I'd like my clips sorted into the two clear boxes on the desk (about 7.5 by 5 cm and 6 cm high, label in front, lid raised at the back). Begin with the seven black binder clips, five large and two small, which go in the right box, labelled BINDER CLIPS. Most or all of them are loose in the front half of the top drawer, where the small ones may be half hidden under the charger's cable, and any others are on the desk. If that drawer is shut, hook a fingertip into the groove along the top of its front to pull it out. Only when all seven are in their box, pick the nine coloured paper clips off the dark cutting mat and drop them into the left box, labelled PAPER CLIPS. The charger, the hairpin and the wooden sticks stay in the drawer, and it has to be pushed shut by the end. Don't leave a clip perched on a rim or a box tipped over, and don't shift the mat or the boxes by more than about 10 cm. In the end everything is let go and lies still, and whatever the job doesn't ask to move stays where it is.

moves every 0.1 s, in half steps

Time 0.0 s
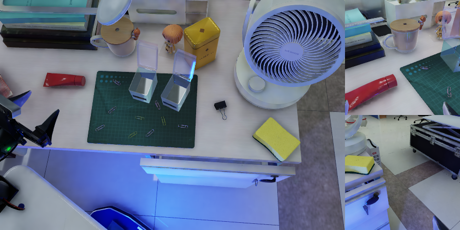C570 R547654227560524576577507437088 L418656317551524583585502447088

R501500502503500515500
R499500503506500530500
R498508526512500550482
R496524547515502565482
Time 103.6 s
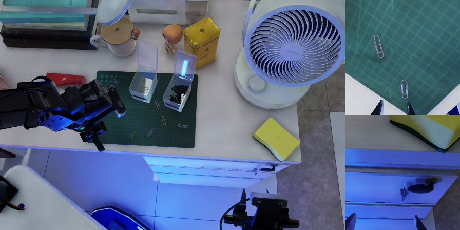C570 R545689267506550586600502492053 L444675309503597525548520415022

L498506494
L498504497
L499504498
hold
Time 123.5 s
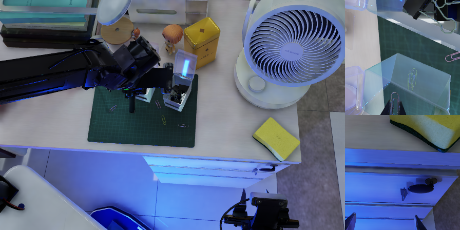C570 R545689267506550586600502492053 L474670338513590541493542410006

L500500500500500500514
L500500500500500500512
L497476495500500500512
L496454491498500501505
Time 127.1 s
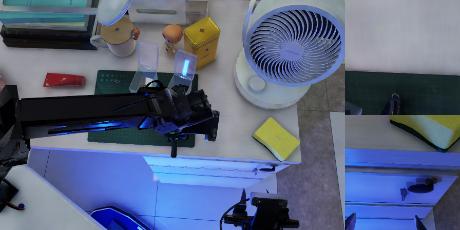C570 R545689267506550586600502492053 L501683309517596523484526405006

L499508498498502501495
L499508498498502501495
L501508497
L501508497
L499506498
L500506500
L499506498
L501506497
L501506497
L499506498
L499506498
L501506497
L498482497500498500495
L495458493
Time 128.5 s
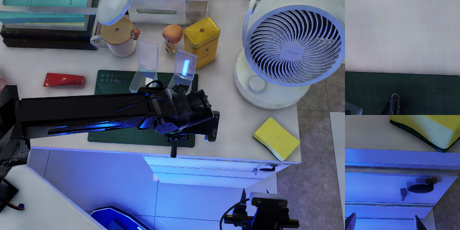C570 R545689267506550586600502492053 L500683309517596523483526405006

L466426504506496501495
L442398515512494499495
L416390536515492497495
L395404552514492500495
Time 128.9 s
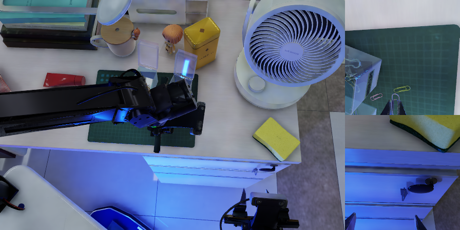C570 R545689267506550586600502492053 L489668312516595527486530406006

L401418582516492501495
L417424603517492500495
L442454610517494500495
L459478606516494501495
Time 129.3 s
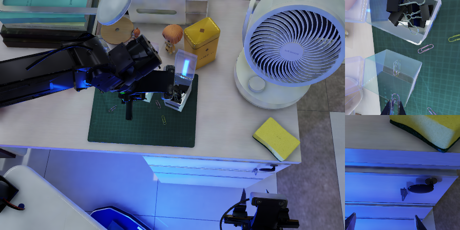C570 R545689267506550586600502492053 L474658330514592536492537408006

L486522568513498501495
L501556533509500499495
L506558513
L507538514
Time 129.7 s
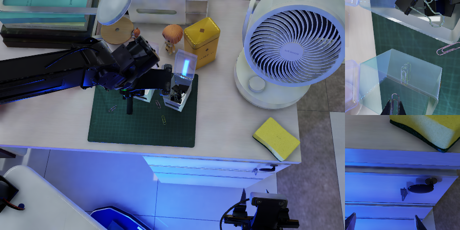C570 R545689267506550586600502492053 L473669336512591539491540409006

L509508513505500497495
L506494508
L502488506
L502486506
L502486506
L501486504
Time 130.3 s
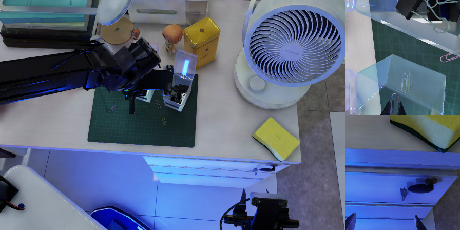C570 R545689267506550586600502492053 L474671337513591539491541409006

L501488504
L499492503
L499492503
L498494501
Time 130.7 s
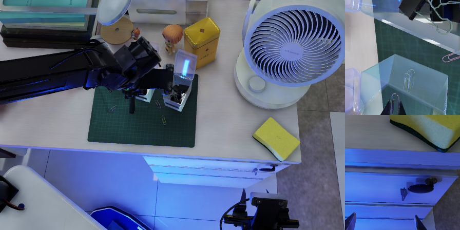C570 R545689267506550586600502492053 L474671338513591540491541409006

L500496500
hold
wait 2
L500500500500500500514
L500500500500500500512
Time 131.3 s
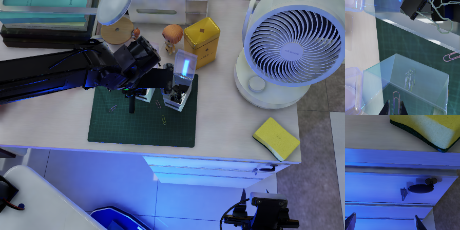C570 R545689267506550586600502492053 L474670338513590540491542410013

L498474494499494498512
L495448489498490497505
L471444472491464487500
L447456451484442480500
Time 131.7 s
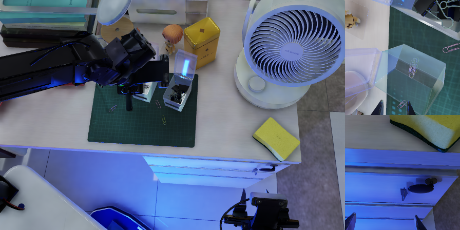C570 R545689267506550586600502492053 L470661335513591540506540408021

L422494435477428477500
L409524427476424475500
L419560434477426477500
L436578449483430478500
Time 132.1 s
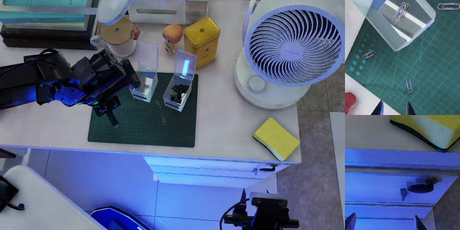C570 R545689267506550586600502492053 L453666322507594533551525418021

L471574479489454483500
L498558497495476489500
L511532505500490493500
L504518499
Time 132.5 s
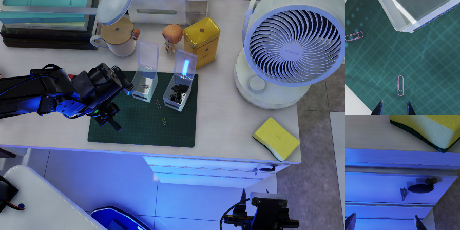C570 R545689267506550586600502492053 L451675321508594532564520426021

L503508498
L501508497
L501508497
L501506497
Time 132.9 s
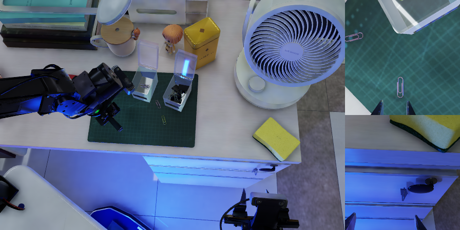C570 R545689267506550586600502492053 L451675321507594532565520426021

L501504497
hold
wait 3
L502518506499502498500
L503536512
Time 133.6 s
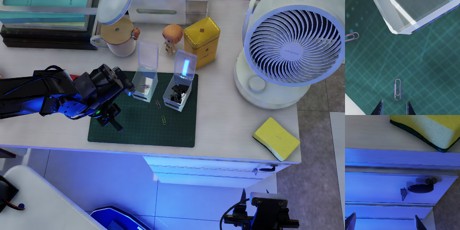C570 R545689267506550586600502492053 L452678321508595531565519426021

L504540509
L503532505
L502520503
L502514503
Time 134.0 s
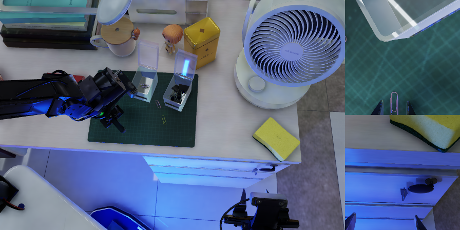C570 R545689267506550586600502492053 L452682322509594532565519426021

L500512500500502500479
L497512499498502501479
L492508498499500506492
L493508497498502504494
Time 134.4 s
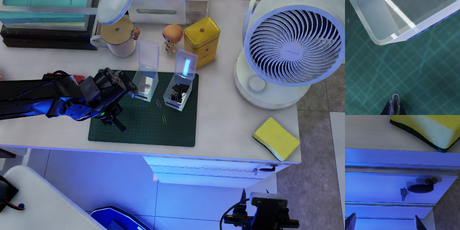C570 R545689267506550586600502492053 L453683322510594532565518426006

L493508497498502504494
L493508497498500504494
L493508497
L493508497
L492510496
L493508497
L493508497
L493508497
L493508497
L493508497
L493508497
L491484494
L492458491
L493410490
L501372494
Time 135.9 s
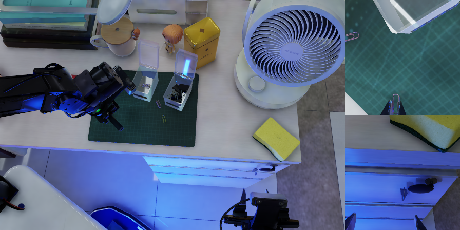C570 R545689267506550586600502492053 L452672321509595531564518426006

L530376519504512502494
L555394538504522509494
L568446550512546518494
L567488551517564525494
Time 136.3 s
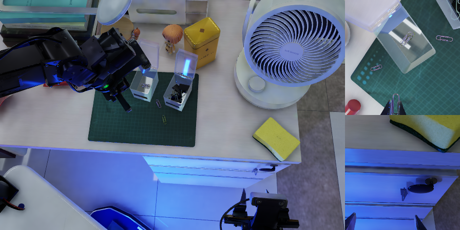C570 R545689267506550586600502492053 L464657329510594533548525416006

L559518547519576528494
L555520545523578526494
L537528533522568521495
L521536524520556518494
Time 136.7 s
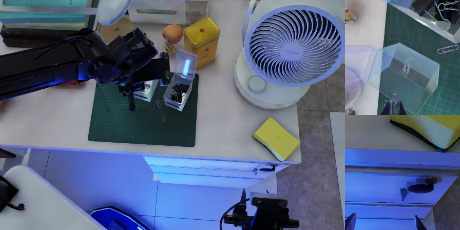C570 R545689267506550586600502492053 L473664335512592538503537407006

L511540519514534510494
L510540518508514504494
L507518514504504499494
L502500511
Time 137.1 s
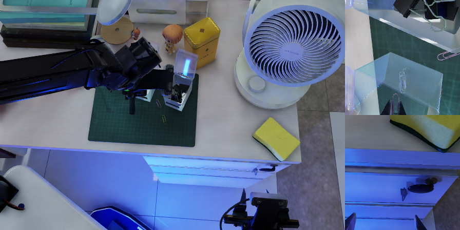C570 R545689267506550586600502492053 L474671337512591539492540409006

L503490508
L502490503
L502490503
L501492504
L502492503
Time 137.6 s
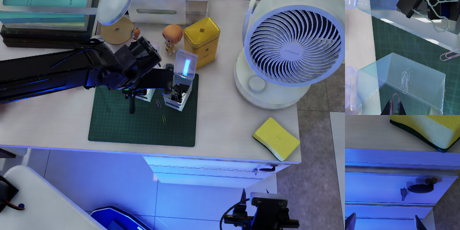C570 R545689267506550586600502492053 L474671337513591539492540409006

L501494502
L501496502
hold
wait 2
L500498500502500499514
